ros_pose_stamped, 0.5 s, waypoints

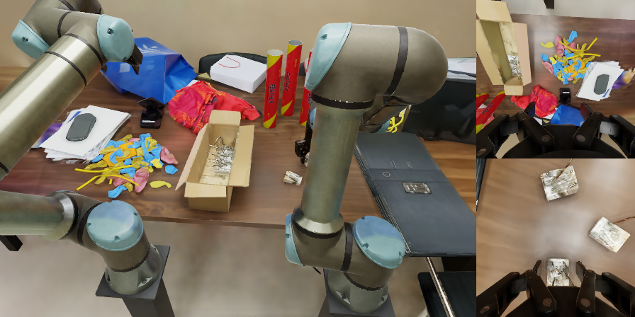R 479 -226 26, 0 0 -100, -34 94 0, 66. L 370 369 423, 48 1 -88, -2 100 1, 87. Camera -429 -25 822, 75 6 -66, 8 -100 0
right_pose: {position: {x: 0.4795, y: -0.2263, z: 0.0258}, orientation: {x: 0.174, y: -0.985, z: -0.001, w: 0.001}}
right_gripper: {position: 0.0662}
left_pose: {position: {x: 0.3696, y: 0.3687, z: 0.4231}, orientation: {x: -0.009, y: 0.969, z: 0.005, w: 0.248}}
left_gripper: {position: 0.0869}

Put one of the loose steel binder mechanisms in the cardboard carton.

right_pose: {position: {x: 0.4788, y: -0.2264, z: 0.0183}, orientation: {x: 0.174, y: -0.985, z: -0.001, w: 0.001}}
right_gripper: {position: 0.0233}
left_gripper: {position: 0.0876}
